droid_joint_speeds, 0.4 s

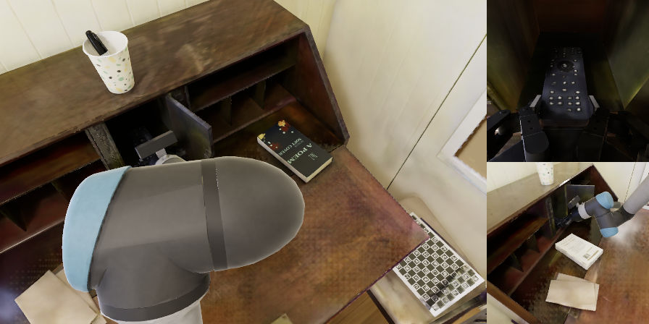R joints -205 -46 110 -206 -68 -16, 739 -91 41, 81 3 -58, 4 -100 -1, 55. Camera 144 0 782, 49 -32 -81, -54 -84 0

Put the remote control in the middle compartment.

[0.00, 0.00, 0.00, 0.00, 0.00, 0.00, 0.83]
